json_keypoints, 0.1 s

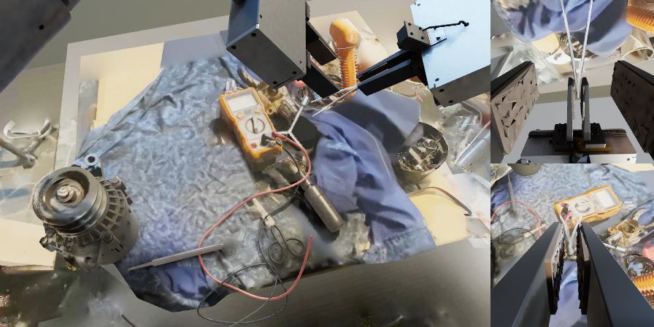R 495 -75 243, 22 67 -71, 95 -32 0, 8. L 512 -10 263, -21 -64 -74, 95 -32 1, 50. Camera 196 187 647, 47 -13 -87, -26 -97 0
{"right": {"points": [468.5, -155.3, 327.8, 482.0, -70.7, 242.6, 508.2, -79.5, 242.5]}, "left": {"points": [537.5, 66.1, 352.3, 545.1, -21.7, 263.7, 479.0, 0.9, 263.2]}}

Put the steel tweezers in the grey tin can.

{"right": {"points": [474.2, -158.8, 327.4, 491.2, -78.0, 239.8, 510.1, -84.5, 239.8]}, "left": {"points": [537.3, 65.9, 352.4, 545.2, -22.0, 263.8, 478.7, 0.7, 263.3]}}
